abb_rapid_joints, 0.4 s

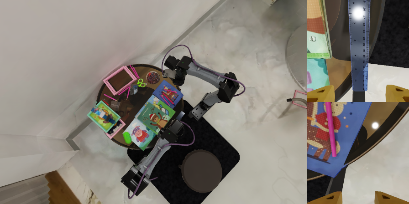R joints 11 84 66 -73 0 -22, 235 -264 120, -1 0 -100, 54 -84 0, 23. L joints -83 90 68 -68 0 -1, 35 43 100, 1 1 -100, -99 -15 -1, 38. Camera 70 111 1176, 16 -15 -98, -68 -73 0
T_ROB_R: MoveAbsJ [11.2,84.1,66.2,-73.0,0.0,-21.5], vmax, fine, tool0;
T_ROB_R: g_MoveTo 22.6;
T_ROB_L: MoveAbsJ [-82.6,90.4,67.9,-67.8,-0.2,-1.4], vmax, fine, tool0;
T_ROB_L: g_MoveTo 38.2;

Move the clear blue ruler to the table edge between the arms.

Stop;
